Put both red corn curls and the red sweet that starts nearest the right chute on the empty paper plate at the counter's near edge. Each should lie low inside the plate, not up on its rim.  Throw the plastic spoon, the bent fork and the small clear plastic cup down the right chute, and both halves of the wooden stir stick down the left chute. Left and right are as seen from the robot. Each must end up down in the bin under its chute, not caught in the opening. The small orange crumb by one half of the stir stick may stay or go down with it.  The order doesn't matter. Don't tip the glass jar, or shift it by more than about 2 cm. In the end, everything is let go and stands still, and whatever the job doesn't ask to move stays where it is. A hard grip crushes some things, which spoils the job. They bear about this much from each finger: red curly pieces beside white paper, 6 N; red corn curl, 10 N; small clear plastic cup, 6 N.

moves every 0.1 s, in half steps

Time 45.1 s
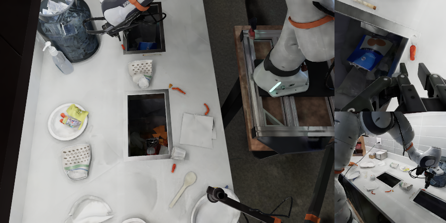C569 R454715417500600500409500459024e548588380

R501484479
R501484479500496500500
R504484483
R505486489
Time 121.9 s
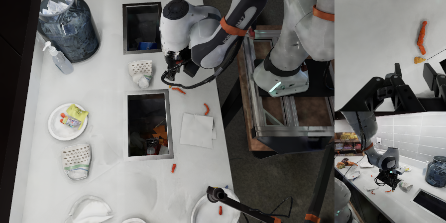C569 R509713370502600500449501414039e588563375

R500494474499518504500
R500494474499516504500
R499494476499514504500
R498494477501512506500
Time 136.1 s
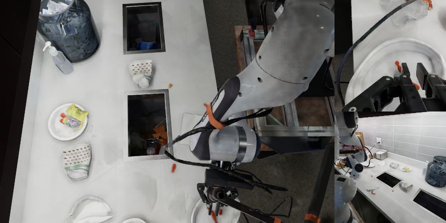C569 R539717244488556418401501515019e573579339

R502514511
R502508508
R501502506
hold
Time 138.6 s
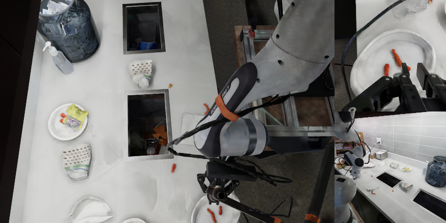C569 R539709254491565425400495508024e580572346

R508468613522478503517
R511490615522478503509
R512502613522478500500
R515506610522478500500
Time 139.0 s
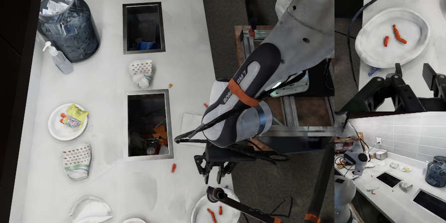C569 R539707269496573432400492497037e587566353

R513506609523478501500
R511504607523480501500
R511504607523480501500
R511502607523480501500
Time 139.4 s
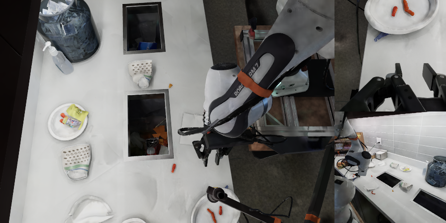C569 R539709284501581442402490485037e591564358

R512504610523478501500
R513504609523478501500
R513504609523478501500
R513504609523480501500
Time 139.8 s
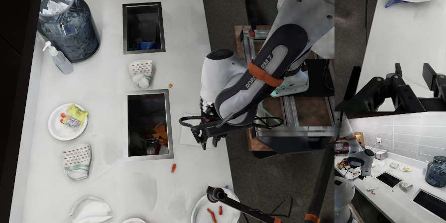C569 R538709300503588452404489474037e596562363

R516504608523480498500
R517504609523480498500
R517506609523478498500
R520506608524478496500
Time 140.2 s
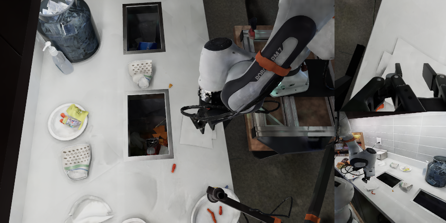C569 R537710315504593464408490463037e601561367

R521506607524478496500
R521504607524480496500
R522504602522480495500
R523504579516486494500
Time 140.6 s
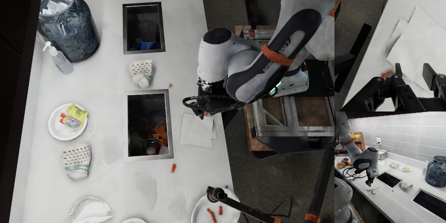C569 R537711329505597475412492453037e605560370

R522504569514488493500
R521504559514488493500
R521504556514488493500
R521504552512490493500
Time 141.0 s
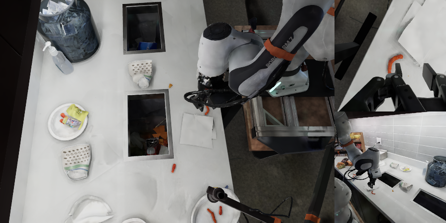C569 R537711337505598481415494448037e607560371

R521504545512492493500
R520502539510494492500
R519502536510494492500
R519502534510494492500
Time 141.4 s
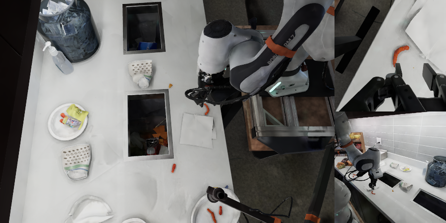C569 R538712341504599484416495446037e608560371

R520504532510494492500
R520504532510496492500
R521504526507496493500
R520504520505498492500
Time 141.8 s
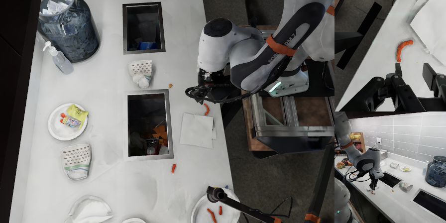C569 R538712344504599486417496444037e609560371

R521504516505498492500
R519502515505498492500
R518502512505498492500
R518504512505498492500
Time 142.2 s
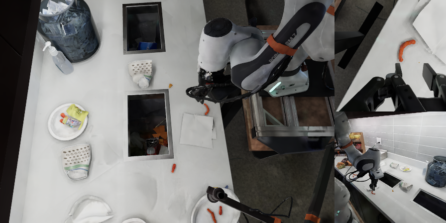C569 R538712344505599487417497444037e609560371

R515502510504498493500
R510502507
R505500503
hold
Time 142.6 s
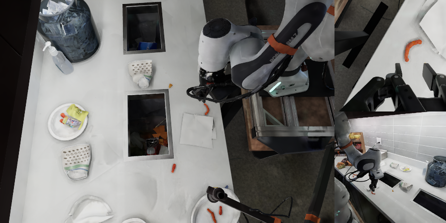C569 R540712345508599489418500443037e610560371

hold
hold
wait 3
R501522496508500505494
R503540492514500511494
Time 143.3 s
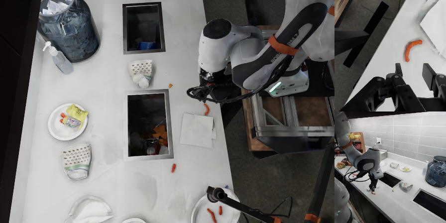C569 R540712345507599491418501443034e609560370

R503554492517500514494
R504560491517500514500
R500554493512500510500
R497548491506500506500
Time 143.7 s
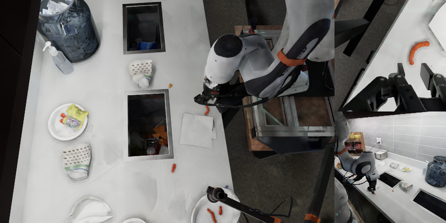C569 R542718345501600501418501443031e605561367

R494542491
R492538490
R493534488
R493532486
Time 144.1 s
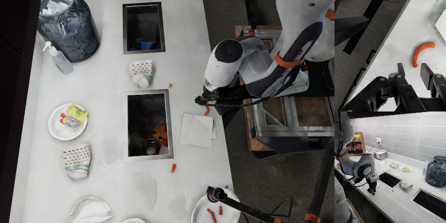C569 R542722346500600502418502443031e599561366

R491530485
R492528483494500501500
R490524482493500500500
R491520480493502500500
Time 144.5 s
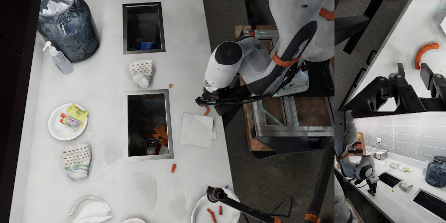C569 R542724347500600503418502443031e595562367

R490516479493500500500
R489514481493500500500
R489512481494500501500
R490512482494500501500
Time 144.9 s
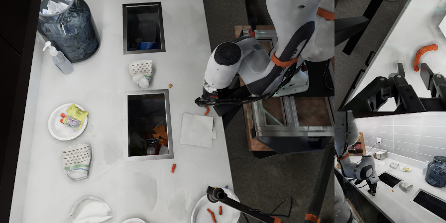C569 R542725346500600502418501443031e593562367

R493510486
R495508490
R497506493
hold
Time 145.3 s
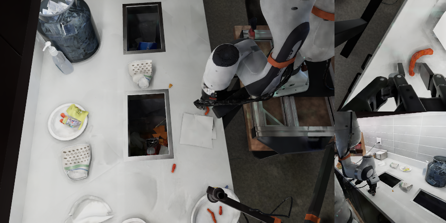C569 R541726344500600500418500443031e589563367

hold
R501498503
R499496504
R499496504
R499496504
R499496504
R499496504
R499496504
R499496504
R499496504
R499496504500500500478
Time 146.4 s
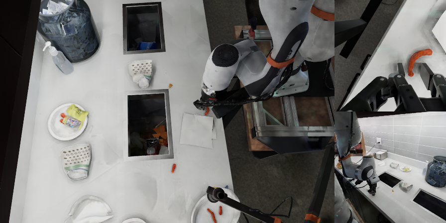C569 R541726344500600500418500443030e589563367

R502498504500500500478
R503498502500500500479
R505500503500500500489
R506500502
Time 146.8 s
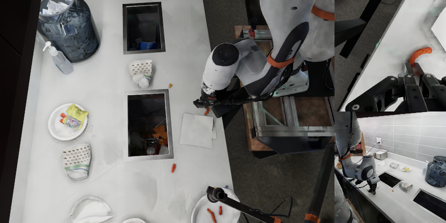C569 R540726344500600500417500444009e589563367

R504500501
hold
hold
R501500496
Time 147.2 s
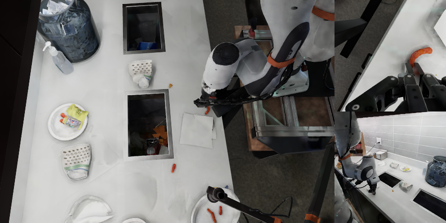C569 R541726345500600500417500444009e590563367

R501500496
hold
hold
R499488497
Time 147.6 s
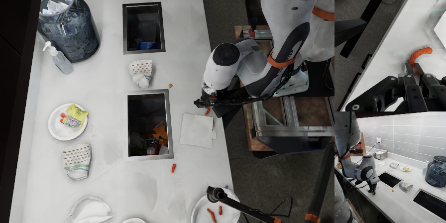C569 R541726344500600500418500443009e591563367

R500476500
R500448500
R504422501
R503430502
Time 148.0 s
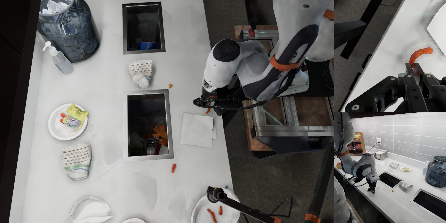C569 R541720343500600499417500444009e599561366

R501448503
R503472509
R507490512
R508498510
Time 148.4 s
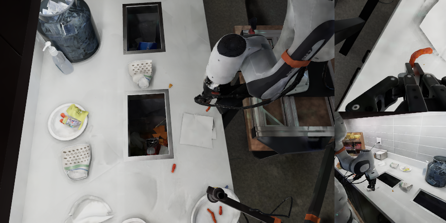C569 R540715344498600500418498443009e609561366

R506502506
hold
hold
hold
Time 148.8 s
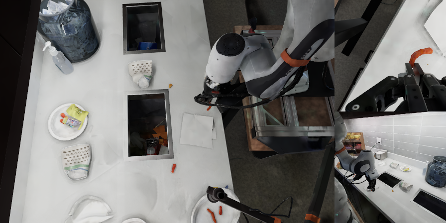C569 R541716345500600500418500443009e609561367

R498498496
R498498496
R498498496
R497498498
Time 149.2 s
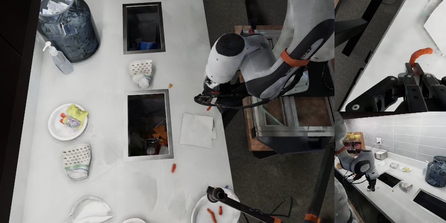C569 R541715344500600500418500443009e609561367

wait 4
R499498468493502496500
R499496440485506493500
R498494411478508490500
R498498422479508491500
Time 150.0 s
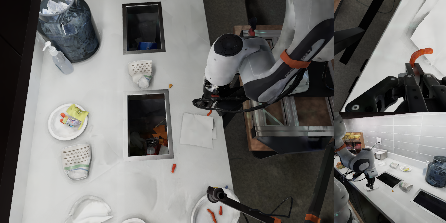C569 R541713336502600493416498446009e609561367

R498504418479508489500
R497508417477510488500
R494508406475510486500
R495510423482508488500
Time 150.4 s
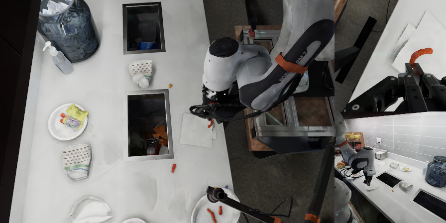C569 R541712324506598481414495450009e606561367

R495512420482510488500
R496512419480510487500
R498512408475512486500
R496512426482510488500
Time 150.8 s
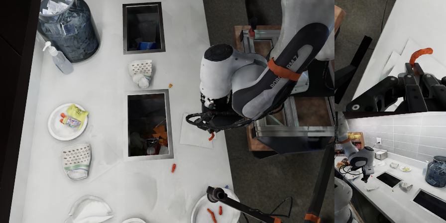C569 R541710311509595469411494454009e601561365

R499514425482510488500
R501514422482512488500
R504514412478512486500
R505516429483510489500
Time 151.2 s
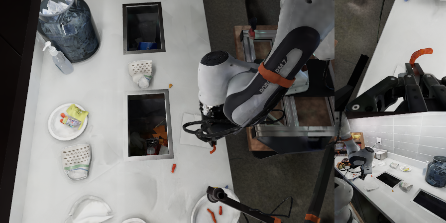C569 R542709299512590458409493459009e597562363

R507518426483510489500
R512520422482512488500
R516518413480512487500
R513520432486510489500
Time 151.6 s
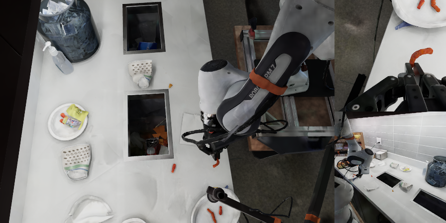C569 R544708286514584447407493464009e593563360

R514522430486510489500
R515522426484512487500
R518522417480512487500
R515524436486510489500
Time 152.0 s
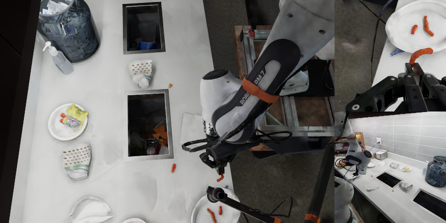C569 R546707274516576437405494469009e589565357

R515530433486510489500
R515534429484512487500
R519536419481514485500
R517538437487510487500
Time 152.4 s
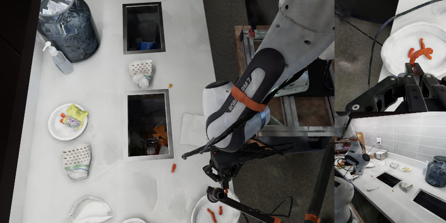C569 R549707262516568428404494474009e583568354

R515548440490510486500
R513554447490510486500
R512556448489510488500
R514558457492508487500
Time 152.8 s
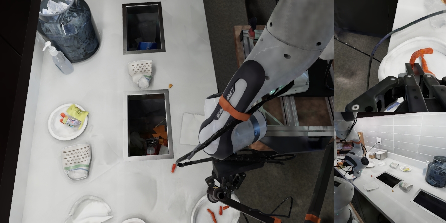C569 R551709252515560421403496478009e577572350

R512556467495508490500
R510552473498506489500
R509544487501506491500
R509546494503504492500
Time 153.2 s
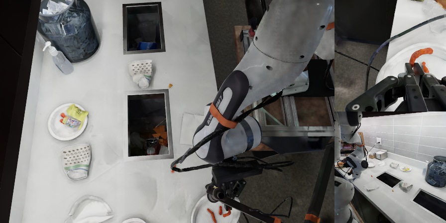C569 R551712247515556418402497480009e571575347

R509546501506504494500
R511550505506502494500
R510552507506502494500
R511552509509502494500
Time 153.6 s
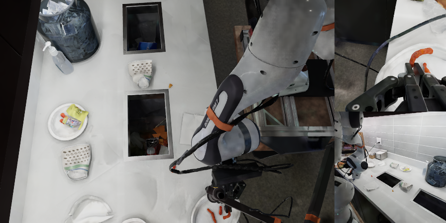C569 R551714246515555418402497480009e569577346

R509550508509502494500
R510544511509502494500
R508540513509502494500
R507538514508504495500
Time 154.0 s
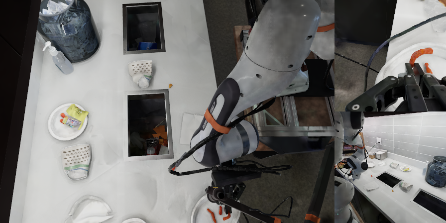C569 R551715245515555418402497480009e568579345

R506536516508504495500
R508536517508502495509
R508536517509502494509
R508532517509502494508
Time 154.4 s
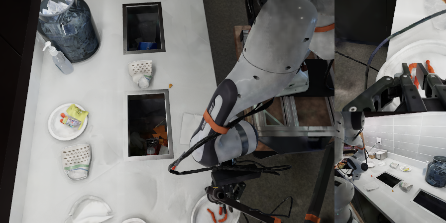C569 R552717246515555418402498481018e567579344

R506526513508502495500
R502514508506500499500
R499504502
R498498499
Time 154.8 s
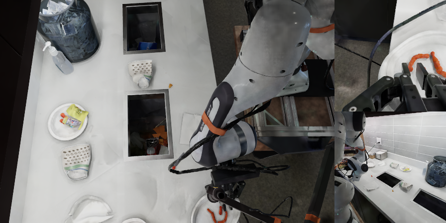C569 R552720247515557419402500481018e565581344

R498496499
R500496500
R502496501
R502496501
R502496501
R502496501
R502496501
R502496501
R502496501
R502496501
R502496501
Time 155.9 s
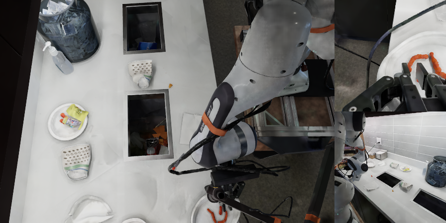C569 R552720247515557419402500481018e566581344

R502496501
R502496501
hold
hold
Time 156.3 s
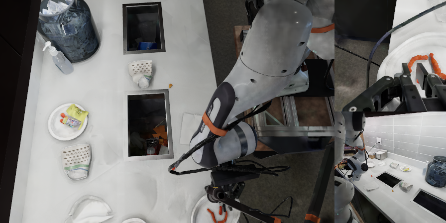C569 R552720246516557419402500481018e566580344

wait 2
R502502504
R500484512
R499464521
R492438542504500501500
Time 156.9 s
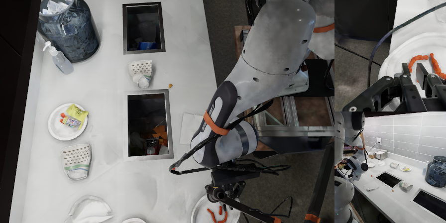C569 R552718248516558420402500480018e568579345

R486418562509502501500
R480424582512502503540
R481436588511502505540
R486454584509502504540
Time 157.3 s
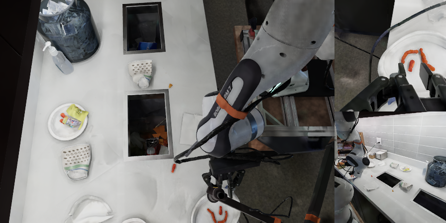C569 R549709257515562423402500481032e577571351

R494472561506502502540
R496484550504500501540
R495488540503500499540
R493492536501500498534
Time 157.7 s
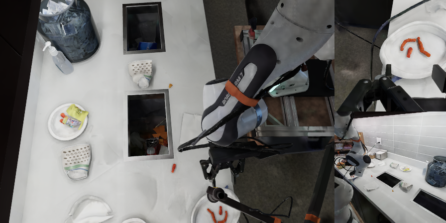C569 R548706265514566426402500481067e583567355

R491492532501500498526
R493490526498500499517
R495490523498500499509
R494490520
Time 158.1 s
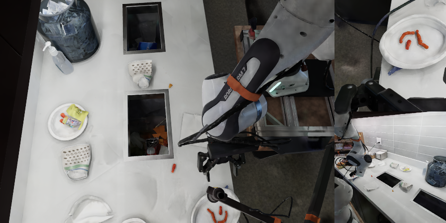C569 R547706269513568428402500482088e585566357

R495490518
R494490517
R497490512
R499490504495498497500
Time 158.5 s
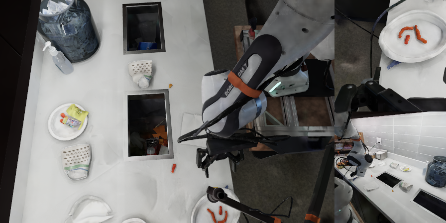C569 R546706272512569429402499482088e587565358

R501490498495498497500
R502490497493498496500
R501490496492498497500
R502490494492498497500
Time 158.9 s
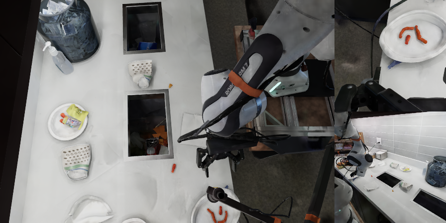C569 R546706272513569428402500482088e587565358

R499492497494498498500
R498494499
hold
hold
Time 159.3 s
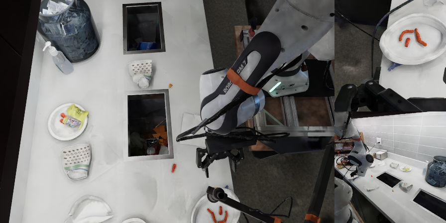C569 R546705272514567427402501481088e587565358

hold
hold
hold
hold
hold
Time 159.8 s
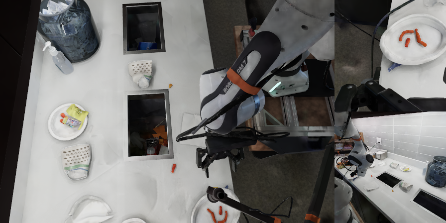C569 R546705272514567427402500481088e587565358

hold
hold
hold
hold
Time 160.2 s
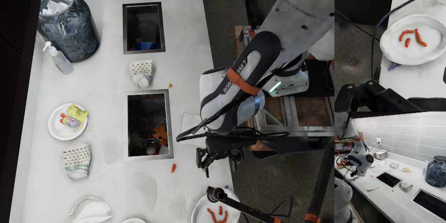C569 R546705272514567427402500481088e587565358

hold
hold
hold
hold
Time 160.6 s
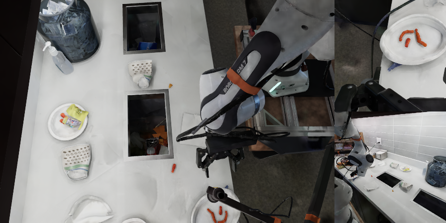C569 R546705272514567427402500481088e587565358

hold
hold
hold
hold
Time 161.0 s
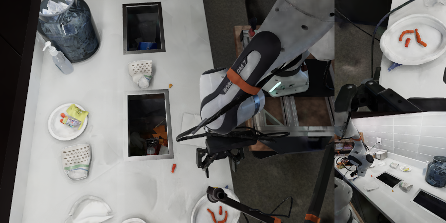C569 R546705272514567427402500481088e587565358

done
